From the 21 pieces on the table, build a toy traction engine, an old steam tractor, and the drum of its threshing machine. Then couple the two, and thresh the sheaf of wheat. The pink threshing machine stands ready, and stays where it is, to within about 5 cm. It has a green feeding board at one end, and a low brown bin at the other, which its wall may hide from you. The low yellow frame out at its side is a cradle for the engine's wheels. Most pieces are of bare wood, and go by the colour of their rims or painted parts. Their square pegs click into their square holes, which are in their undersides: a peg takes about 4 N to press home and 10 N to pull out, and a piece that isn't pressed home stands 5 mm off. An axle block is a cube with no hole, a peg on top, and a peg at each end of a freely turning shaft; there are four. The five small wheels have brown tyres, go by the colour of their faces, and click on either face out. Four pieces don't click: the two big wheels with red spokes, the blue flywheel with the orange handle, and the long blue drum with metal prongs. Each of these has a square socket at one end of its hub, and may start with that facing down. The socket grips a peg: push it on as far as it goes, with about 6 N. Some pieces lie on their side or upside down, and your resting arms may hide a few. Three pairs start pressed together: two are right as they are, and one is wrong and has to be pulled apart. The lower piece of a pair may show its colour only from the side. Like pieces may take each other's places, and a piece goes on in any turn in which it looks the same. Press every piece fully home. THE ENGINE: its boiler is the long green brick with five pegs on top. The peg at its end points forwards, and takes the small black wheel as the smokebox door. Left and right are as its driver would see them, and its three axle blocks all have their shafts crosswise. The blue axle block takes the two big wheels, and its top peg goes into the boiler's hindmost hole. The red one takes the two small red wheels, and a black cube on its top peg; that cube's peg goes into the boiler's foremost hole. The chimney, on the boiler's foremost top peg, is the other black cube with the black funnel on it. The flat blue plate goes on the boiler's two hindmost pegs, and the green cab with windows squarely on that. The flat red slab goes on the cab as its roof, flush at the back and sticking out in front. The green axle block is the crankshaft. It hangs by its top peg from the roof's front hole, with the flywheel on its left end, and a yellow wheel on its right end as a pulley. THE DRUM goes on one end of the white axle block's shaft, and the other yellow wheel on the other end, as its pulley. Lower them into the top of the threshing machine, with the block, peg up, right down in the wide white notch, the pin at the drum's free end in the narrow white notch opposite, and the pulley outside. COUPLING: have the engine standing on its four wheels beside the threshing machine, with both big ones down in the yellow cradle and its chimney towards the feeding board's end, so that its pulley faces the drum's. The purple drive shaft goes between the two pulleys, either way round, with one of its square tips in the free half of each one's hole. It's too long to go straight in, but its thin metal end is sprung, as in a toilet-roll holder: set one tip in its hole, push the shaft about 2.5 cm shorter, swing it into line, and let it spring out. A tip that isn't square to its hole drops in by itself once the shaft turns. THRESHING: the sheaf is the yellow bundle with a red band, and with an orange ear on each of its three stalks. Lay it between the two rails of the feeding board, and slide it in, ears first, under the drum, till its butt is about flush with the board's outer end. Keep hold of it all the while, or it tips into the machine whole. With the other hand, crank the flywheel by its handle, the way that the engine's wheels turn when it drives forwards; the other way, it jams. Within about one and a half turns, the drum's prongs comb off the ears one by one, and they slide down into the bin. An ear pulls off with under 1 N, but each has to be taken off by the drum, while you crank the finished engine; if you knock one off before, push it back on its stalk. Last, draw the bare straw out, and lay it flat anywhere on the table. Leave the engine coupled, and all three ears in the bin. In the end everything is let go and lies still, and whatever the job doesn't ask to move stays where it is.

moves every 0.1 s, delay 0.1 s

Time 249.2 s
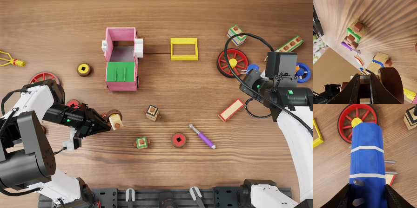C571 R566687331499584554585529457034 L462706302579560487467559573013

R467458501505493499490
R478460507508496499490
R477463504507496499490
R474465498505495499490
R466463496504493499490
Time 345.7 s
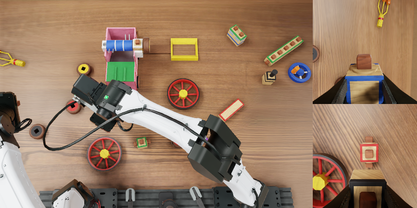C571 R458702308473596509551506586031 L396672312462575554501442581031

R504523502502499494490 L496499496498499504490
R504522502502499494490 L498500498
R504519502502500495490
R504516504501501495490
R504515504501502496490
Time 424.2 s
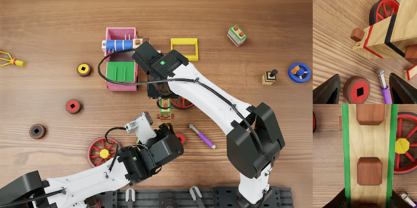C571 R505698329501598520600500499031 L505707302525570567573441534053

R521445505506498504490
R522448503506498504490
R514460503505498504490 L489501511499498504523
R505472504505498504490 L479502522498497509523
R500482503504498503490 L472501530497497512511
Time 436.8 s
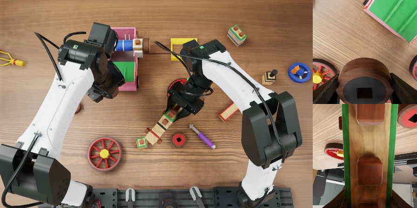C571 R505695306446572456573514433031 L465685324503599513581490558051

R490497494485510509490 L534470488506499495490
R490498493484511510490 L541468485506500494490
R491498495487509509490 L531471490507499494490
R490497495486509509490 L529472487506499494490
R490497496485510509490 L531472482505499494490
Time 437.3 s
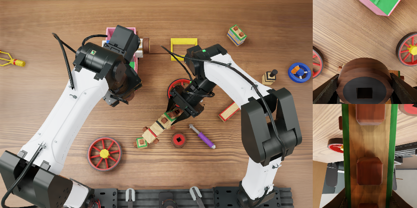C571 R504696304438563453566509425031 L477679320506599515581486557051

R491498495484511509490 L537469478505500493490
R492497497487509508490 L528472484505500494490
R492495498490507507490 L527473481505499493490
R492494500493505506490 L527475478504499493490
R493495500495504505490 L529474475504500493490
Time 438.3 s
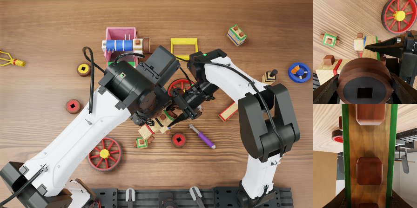C571 R502696303428550452557502418031 L497671305514598516580479556051

L510497488502500496490
L508499488501501497490
L508499489501501497490
L508498489501501497490
L507498490501501497490
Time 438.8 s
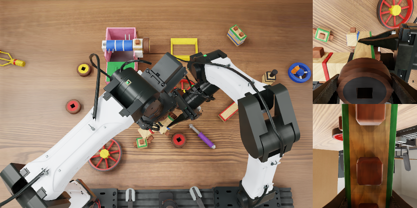C571 R502696303427548452556502417031 L500672303516597517579477556051

L505497491501501497490
L503496492501501497490
L502495493501501498490
L502494493501502498490
L502494493502502498490
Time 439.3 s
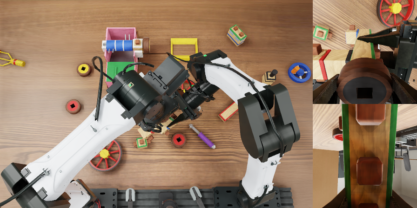C571 R502696303427548452556502417031 L501672303517597517579477557051

L503494493502502498490
L501495495
L501498498
hold
hold
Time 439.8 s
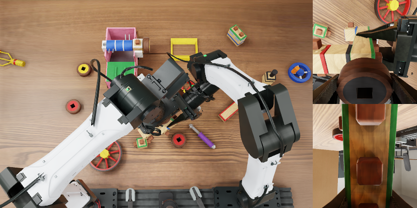C571 R502696303427548452556502417031 L502671301519597518579474555051

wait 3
L499502500499500500490
L498504500
L498504500
L498502501
L499501501
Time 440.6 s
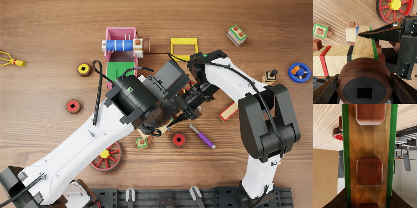C571 R502696303427549452556502417031 L502672301518597518580475555051

hold
L499501501
L499501501
L499501501
L499501501
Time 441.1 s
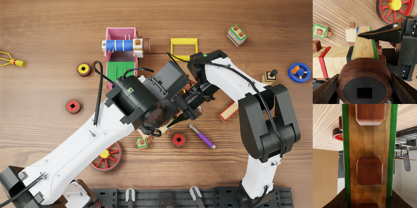C571 R502696303427549452556502417031 L502673301518597518580475555051

hold
L500500501
hold
L499500501
hold
L499501501
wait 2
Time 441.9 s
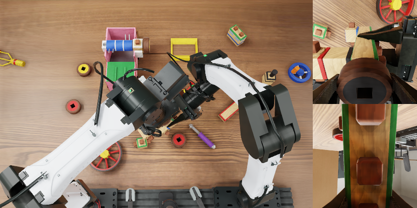C571 R502696303427549452556502417031 L502674301518597518580475555051

hold
hold
L501500499
L501501499
L501502499
L501502500
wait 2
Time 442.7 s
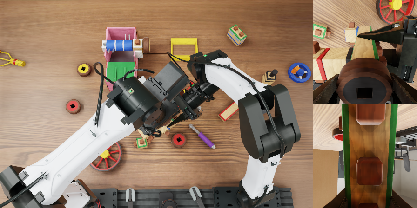C571 R502696303427549452556502417031 L502674301518597518580475555051

L500501500
L500502500
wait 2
L500501500
L500502500
L500502500
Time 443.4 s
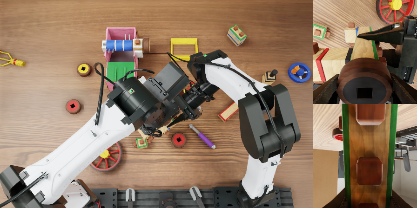C571 R502696303427549452556502417031 L502675301518597518579475555051

L500502500
L500502500
L500502500
hold
hold
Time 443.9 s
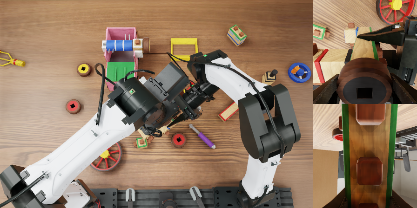C571 R502696303427549452556502417031 L502675301519597518579475555051

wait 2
R496491501499501503490 L500508500498500502490
R492483501499502507490 L500516501497500503490
R488475502498503511490 L498521500495499503490
R485467503498505514490 L497524500492497504490
R485467504498505514490 L497520498495500506490
R485468504498505514490 L498519497498504508490
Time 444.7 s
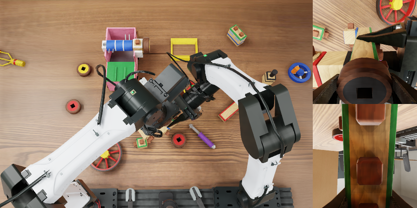C571 R502696303427549452556502417031 L503677301519597518579474555051

R485468504498505514490 L497519498497503506490
R485468504498505514490 L496519499496502504490
R485467504498505514490 L496519499494499506490
R485467504497505515490 L497519497492497508490
R485467504498505515490 L498518498493499507490
R485468505498505515490 L498518500495500505490
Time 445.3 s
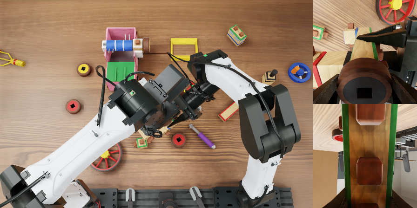C571 R502696302428550452556502417031 L503677301519596518579474555051

R488477505498504512490 L498516501496500504490
R490483505499503509490 L498514500496500504490
R492489504499503507490 L499514500496500504490
R494493504499502506490 L499513501497500504490
R494494504499502506490 L499513501497500504490
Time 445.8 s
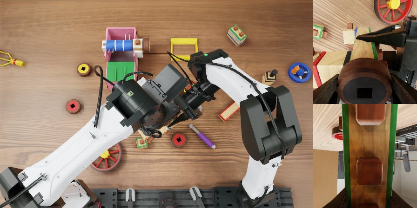C571 R502695302428550452556502417031 L503675301521596519579472555051

R496497504499502504490 L500511501497500504490
R497500504499501503490 L500510501497500503490
R498503503499501502490 L500508502498500503490
R500505503499500501490 L500506502
R500506503 L500506502
R500506503 L500506502
R500505503 L500506503
R500505503 L500506503
R500506503 L501506503
R500506503 L500507502
R499506503 L500506502
R499506502 L500506501
R499505501 L500506501
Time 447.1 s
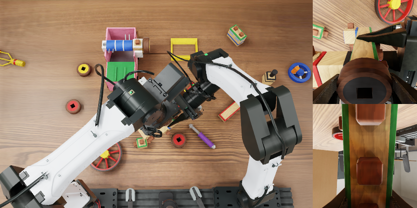C571 R502695303428550452557502418031 L503675301520596518579474555051

R499504501 L500505500
R500502501 L500503500
L500503500
L500502500
hold
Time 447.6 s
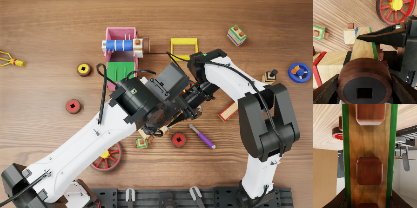C571 R502696303427548451557502418031 L503676301518597518579475555051

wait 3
L500501499500501499523
L500501499500501499523
L500501499500500500519
R501502499 L498501498
R501502499 L498501499
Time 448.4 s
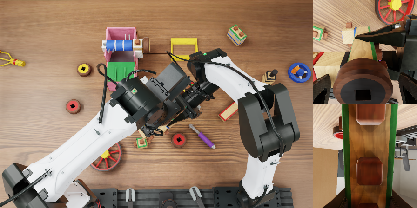C571 R502695303427548451557503418031 L503676302519597518580474555072

R501502499 L498501499
R501502499 L497492497
R501502499 L495484496
R501502499 L495473497
R502503498 L499461502503499496500
R504505498501499496490 L485467502503496497500
R506508498502498494490 L471477503503493498500
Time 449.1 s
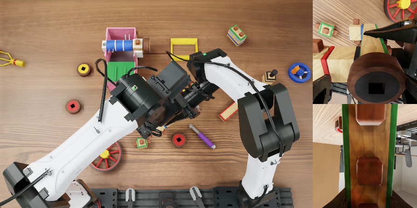C571 R500693303424544452555504417031 L501674299514598513581481556073

R507509498502498494490 L462485502503491500500
R507509499503498495490 L452493501504489503479
R510509502504499496490 L443502501504487506478
R511508504505499496490 L436511501504485510488
R511506503504499498490 L445511504504488513500
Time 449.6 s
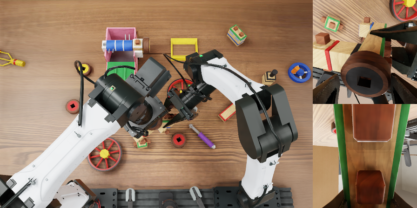C571 R499694302427546450556500417031 L494674297521597509576478562054

R504503505508500502490 L447516502503489514500
R497500507511500507490 L451520499502490513500
R490499504512499508490 L458518496503491507500
R492498496507498506490 L472505500505494503500
R491500496507498505490 L476505500506494502500
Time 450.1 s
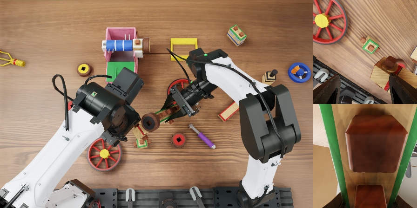C571 R500696307424549458555514418031 L474686293504600503568495573052

R489502498509498506490 L475511499505494502500
R487502499511498507490 L470517495504493502500
R489500493507498505490 L478508499505495501500
R489500492506498505490 L481509498505495501500
R487501494508498505490 L480514497505495501500
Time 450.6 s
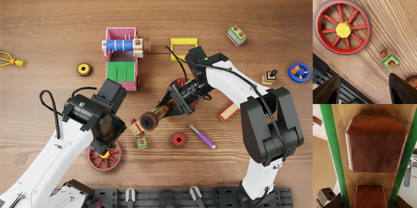C571 R497697311420548465553531421031 L464695289500600500562500578052

R485502496509498506490 L476520492504494502500
R488501492505498504490 L482512497505496502500
R489501491505497505490 L486515500506497502500
R487501493507497506490 L488521502506497501500
R485501494509497508490 L486528498505496502500
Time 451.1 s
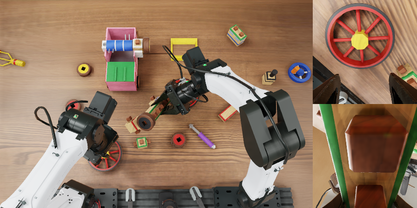C571 R493698314416546472550546427031 L458706283499600497557503582052

R488500491505497505490 L490516502505497501500
R487500490507497507490 L494502506506498501500
R483501493512496510490 L497493512507499500500
R482501491514496511490 L498492513508499500500
R482502488513495512490 L498492513507499500500
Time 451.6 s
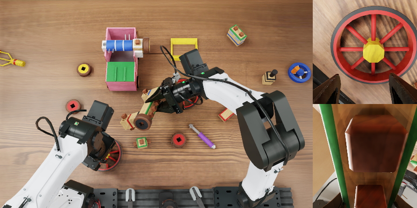C571 R488699317411540479544566439031 L455713280498600495555506583052

R483502485512495512490 L499492513507500500500
R484502483512494512490 L499493510506500501500
R487503479511494511490 L500494509505500500500
R488505477511494511490 L500494508504500500500
R491508473510493510490 L501495506
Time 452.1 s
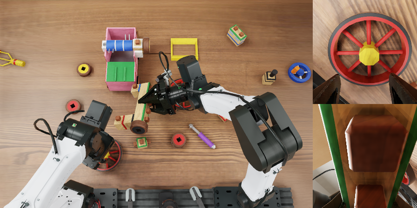C571 R483698317405525483530588464031 L454713282497600499555502584052

R492511471509493510490 L501496505
R495515467509493509490 L501497504
R498518466506493507490 L501498502
R499518471501495503490 L501499502
R499516476500496502490
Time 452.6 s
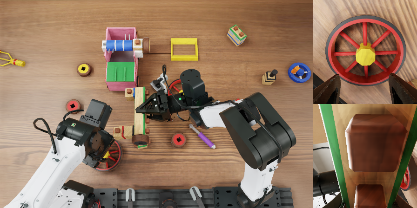C571 R481696309403511480514598489031 L454712283497600501555501584052

R499514478500497502490
R499514476499497501490
R499514475498496500490
R499514474498495500490
R499513472499494501490
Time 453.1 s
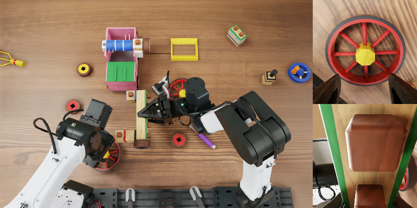C571 R482697307402507481507600497031 L454712283497600501556501583052

R499513470498493501490
R498513478497495499490
R498512487496499497490 L500500498
R497511491496500497490 L500500498
R497510492497501498490
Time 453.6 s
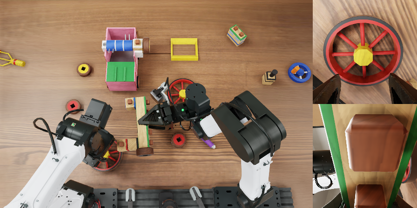C571 R483697301403504475505600499031 L455711284498600502555500584052

R497510492498501498490
R497510492497501498490
R497510494497501498490
R498506499498502498490
R498503502
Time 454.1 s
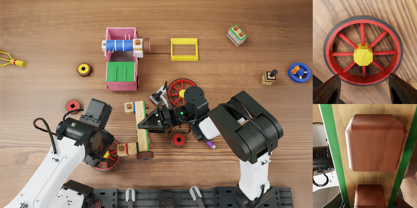C571 R482699298404505473506600497031 L455711284498600502555500584052

R499501502
hold
hold
hold
hold
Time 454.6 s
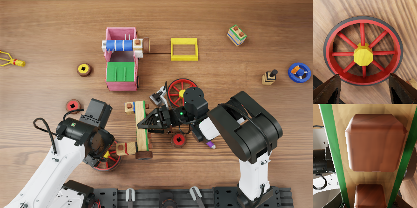C571 R482700299403506475507600496031 L455711284498600502555500584052

hold
hold
L501510499
L501519499
L499519495
L496524487494499501500
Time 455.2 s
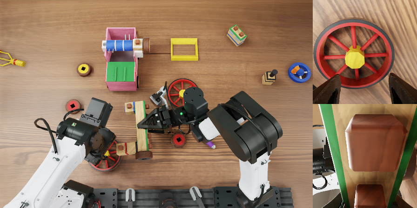C571 R482700299403506475507600496031 L455713286499600505555496584052

L497525488495499501500
L497524487495499501500
L497522486495499501500
L497519488496499501500
L497519488496500501500
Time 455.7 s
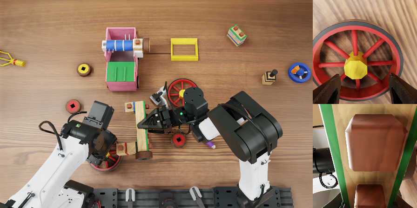C571 R482700299403506475507600496031 L455718286498600505554497584052

L497517488496500501500
L497517487495500501500
L496517488495500501500
L496517487496500501500
L497515487496500501500
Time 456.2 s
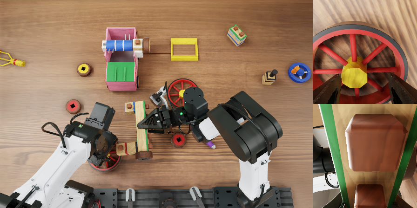C571 R482700299403506475507600496031 L455722286498600504554497584052

L497512487496500501500
L497510488496500501500
L496509488496500501500
L496509488496500501500
L497509488496500501500
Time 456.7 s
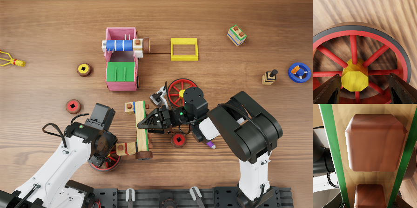C571 R482700299403506475507600496031 L455723286498600504553498585052

L498507491497500500500
L499504495
L500502497
hold
hold
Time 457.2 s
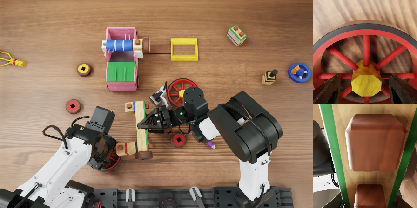C571 R482700299403506475507600496031 L454725283497600501553501585052

hold
L500500501500501500460
L500500500500501500460
L500500500500500500469
L500500500500500500473
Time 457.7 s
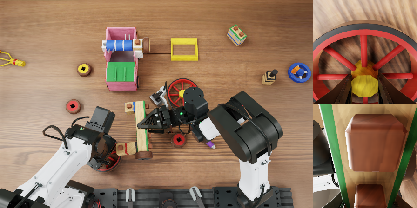C571 R482700299403506475507600496031 L454725283497600501553501585027

L500500500500500500473
L500500500500500500473
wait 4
L500490500
L500481499
L504463508501503499490
L511447522504505498490
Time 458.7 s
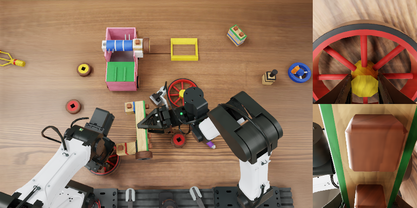C571 R482700299403506475507600496031 L453723279496600496553506584027

L516436533506509496490
L518433534506512495490
L521434534505516495490
R500504501 L528431539507519492490
R500515501498501498490 L527444537510515490490
